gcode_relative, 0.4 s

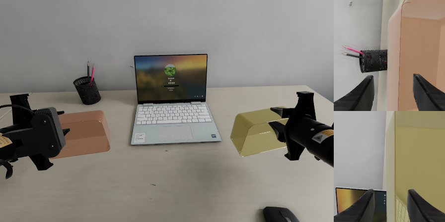R 391 -294 120, 93 0 -37, -37 -7 -93, 34. L 360 277 133, 89 -7 -44, -45 -13 -88, 42. Camera 96 1 392, 77 1 -64, 0 -100 -1

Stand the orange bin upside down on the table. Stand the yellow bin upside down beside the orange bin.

T1 G91 G1 X-8.1 Y-0.3 Z5.5 A-0.3 B3.9 C0.4 S42.6
T2 G91 G1 X2.9 Y-29.7 Z9.6 A-15.5 B5.1 C3.3 S50.3
